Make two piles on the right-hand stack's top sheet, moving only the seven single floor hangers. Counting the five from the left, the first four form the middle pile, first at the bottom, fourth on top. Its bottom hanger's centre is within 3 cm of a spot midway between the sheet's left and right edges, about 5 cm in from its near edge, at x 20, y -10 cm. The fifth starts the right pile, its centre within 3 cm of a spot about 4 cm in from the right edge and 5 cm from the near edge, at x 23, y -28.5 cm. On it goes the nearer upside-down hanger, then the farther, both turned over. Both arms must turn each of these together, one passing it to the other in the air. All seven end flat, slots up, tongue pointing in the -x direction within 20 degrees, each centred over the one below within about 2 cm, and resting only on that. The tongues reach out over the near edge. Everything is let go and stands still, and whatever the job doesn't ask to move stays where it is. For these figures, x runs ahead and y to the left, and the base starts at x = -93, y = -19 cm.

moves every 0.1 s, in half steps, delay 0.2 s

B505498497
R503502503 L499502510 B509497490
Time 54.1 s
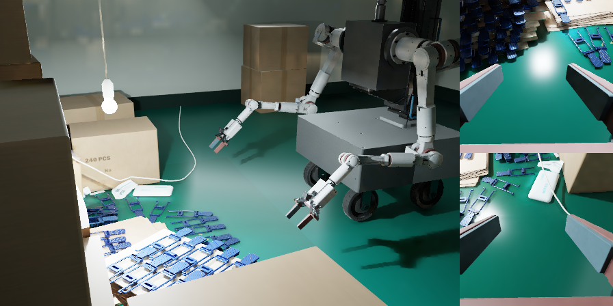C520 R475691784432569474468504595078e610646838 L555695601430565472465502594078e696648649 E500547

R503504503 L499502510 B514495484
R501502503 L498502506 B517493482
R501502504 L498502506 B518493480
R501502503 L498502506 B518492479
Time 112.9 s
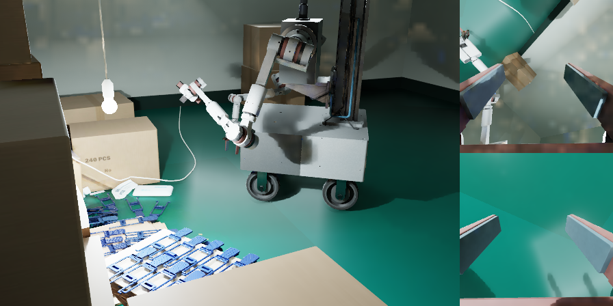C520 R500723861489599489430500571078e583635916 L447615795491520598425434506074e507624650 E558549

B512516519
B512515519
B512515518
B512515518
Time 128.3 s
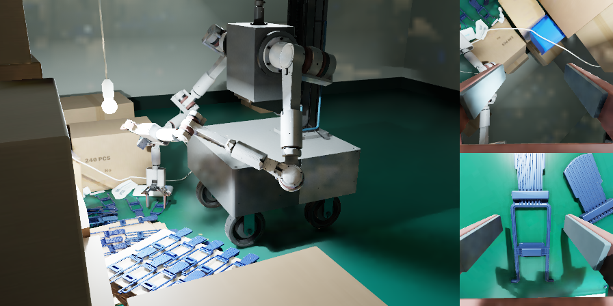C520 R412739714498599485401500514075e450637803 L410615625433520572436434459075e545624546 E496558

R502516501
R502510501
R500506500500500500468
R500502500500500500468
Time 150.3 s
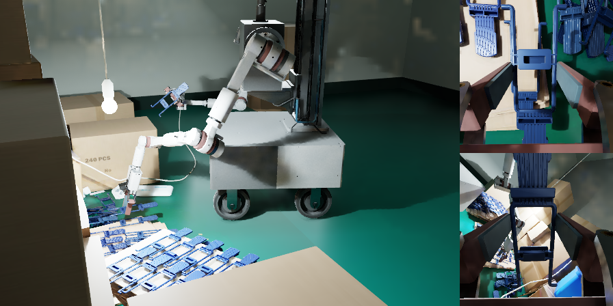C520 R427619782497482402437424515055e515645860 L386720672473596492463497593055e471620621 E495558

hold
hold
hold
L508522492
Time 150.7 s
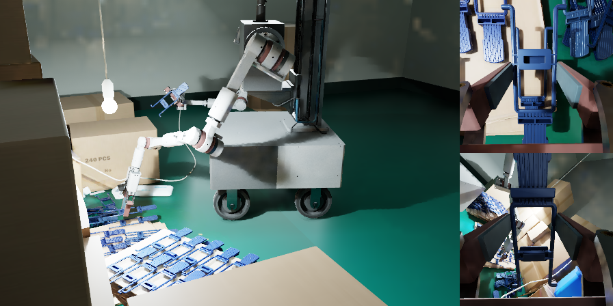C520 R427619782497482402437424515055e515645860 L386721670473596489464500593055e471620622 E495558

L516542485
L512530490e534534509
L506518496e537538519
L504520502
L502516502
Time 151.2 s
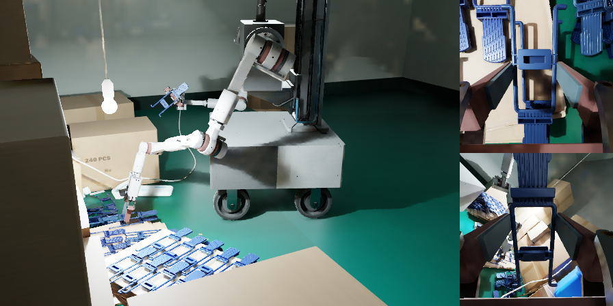C520 R427619782497482402437424515055e515645860 L387726668472595489465501594055e474623623 E495558

L502512500e525524519
L502508500e529528523
L506508504
L502504502502500500521
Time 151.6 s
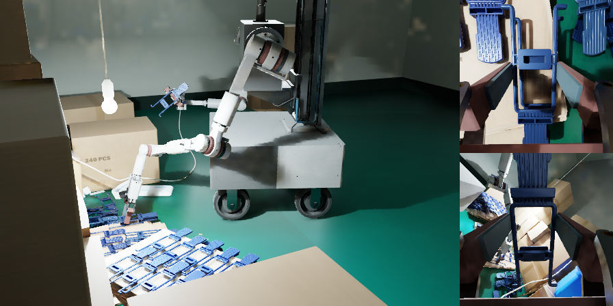C520 R427619782497482402437424515055e515645860 L387729668472595489465501594055e478627627 E495558

L500500500500500500521
L500500500500500500517e514514514
L500500502500500500505e517516515
L502498502
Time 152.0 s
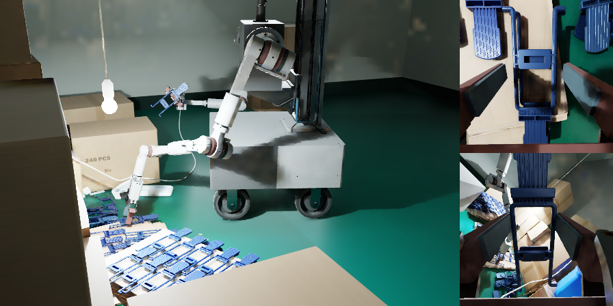C520 R427619782497482402437424515055e515645860 L387729668472595489465500594073e479629628 E495558

L500492500
L500468498
L500446500
L498466500
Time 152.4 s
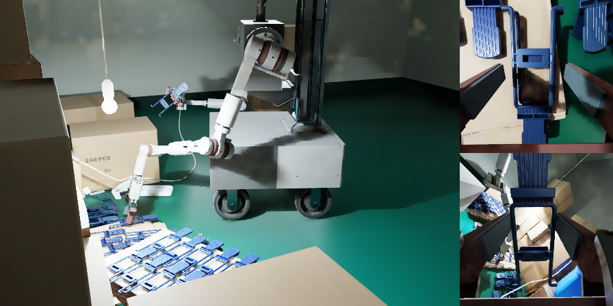C520 R427619782497482402437424515055e515645860 L388728669473596489464500593074e481630630 E495558

L496492498
L498500496
hold
L495492516506500502500e504504502
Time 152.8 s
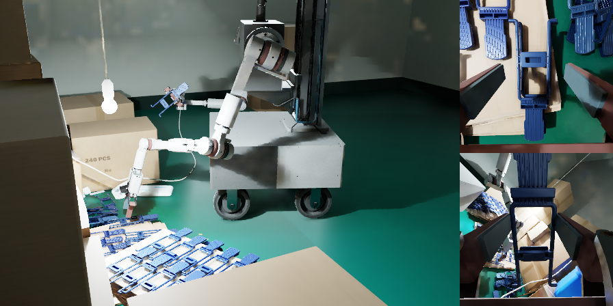C520 R427619782497482402437424515055e515645860 L388722669473596489464500593075e480629627 E495558

L482472571522498507500e498498500
L475442635542496511500e488490494
L477404691560496510500e480482493
L490364730574494507500e474478491
L514328744582494499500e472474489
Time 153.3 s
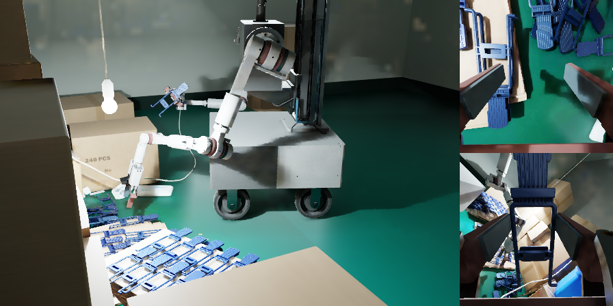C520 R427619782497482402437424515055e515645860 L385713691468594512462476589075e479628626 E495558

L544294745588498491500e470472489
L572272722585500483500e472470487
L592268685579502475500e474470489
L599282643571504472500e476474489
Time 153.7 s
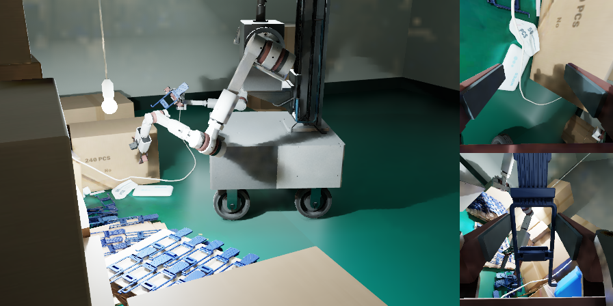C520 R427619782497482402437424515055e515645860 L392674744470570565456430556075e473622624 E495558

L594312603557506472500e482478491
L572360564539506479500e486484494
L539416531522504489500e492492496
L510468510508502498500e498498500
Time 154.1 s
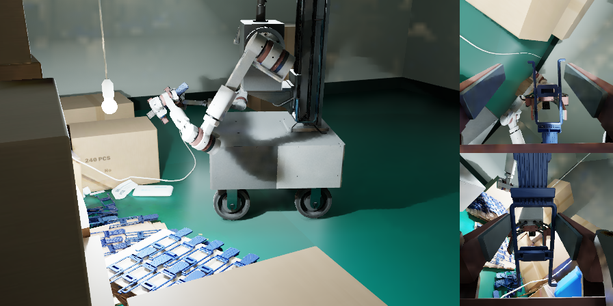C520 R427619782497482402437424515055e515645860 L413632772485536592440423520075e468616621 E495558

L496488502
L494492500
L492494500
L492494500
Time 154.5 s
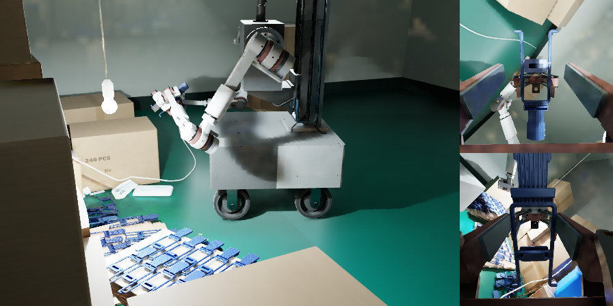C520 R427619782497482402437424515055e515645860 L418625775488530595437424516075e466615621 E495558

L492492500
L496496500
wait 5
L505502524e501510522
L512506570e498522562
L517504579502500498500e498522570
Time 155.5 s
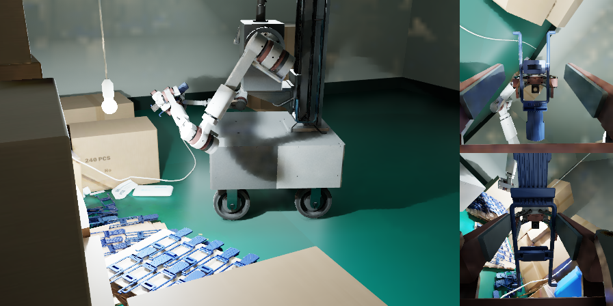C520 R427619782497482402437424515055e515645860 L417625776487530595437424516075e466615622 E495558

L513500544e501512536
L504498510
hold
hold
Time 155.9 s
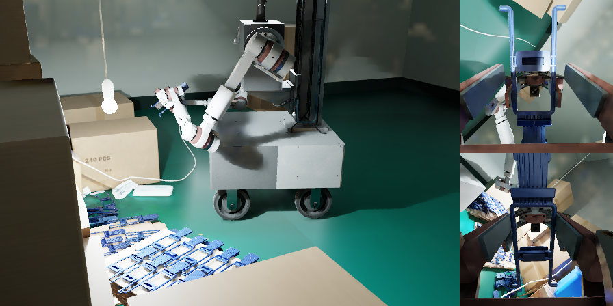C520 R427619782497482402437424515055e515645860 L419625787488529595437424515075e466618632 E495558

hold
L500500500500500500469
L500500500500500500469
L500500500500500500477
L500500500500500500489
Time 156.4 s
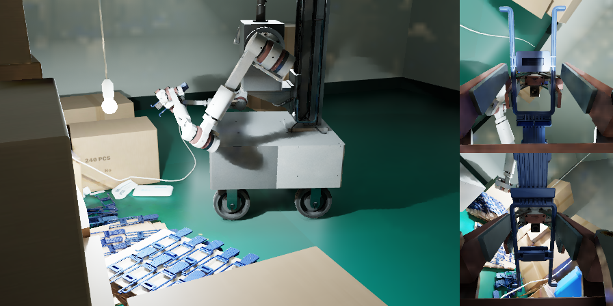C520 R427619782497482402437424516055e515645860 L419625787488529595437424515061e466618632 E495558

L498500500500500500489
L498498500500500500489
L500500500
hold
hold
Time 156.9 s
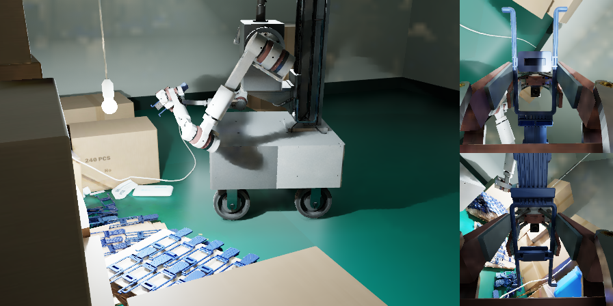C520 R427619782497482402437424516055e515645860 L419626787488529595437424516055e466618632 E495558

hold
R500500500500500500520
R500500500500500500520
R500500500500500500515
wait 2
